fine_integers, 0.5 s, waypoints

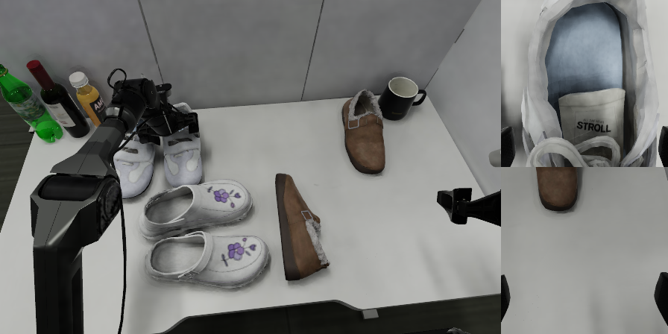R 229 -356 243, 63 -3 -78, -7 -100 -1, 101. L 546 190 67, 25 -17 -95, 1 -98 17, 101. Camera 26 43 712, 53 -5 -84, -9 -100 0
22940,-35582,24289,29495,-1104,10461,10081,54578,19010,6727,29452,495,3699,10068

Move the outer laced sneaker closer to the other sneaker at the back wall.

22945,-35580,24292,29497,-1119,10443,10074,52417,23561,12948,29953,248,4170,10120
